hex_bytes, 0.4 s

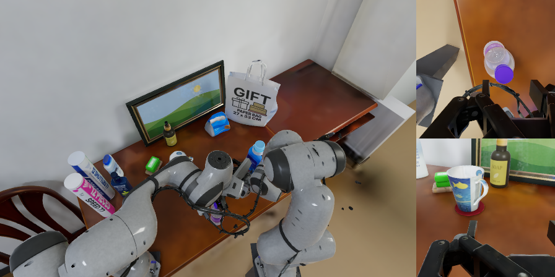R 25 1109 591, -78 26 57, 59 0 81, 89. L 11 944 348, -2 100 1, -38 -2 92, 55. Camera 1222, -2 82 57, 100 3 0

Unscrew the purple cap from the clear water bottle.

7F67F88018008008000008037FA8037F8805807624
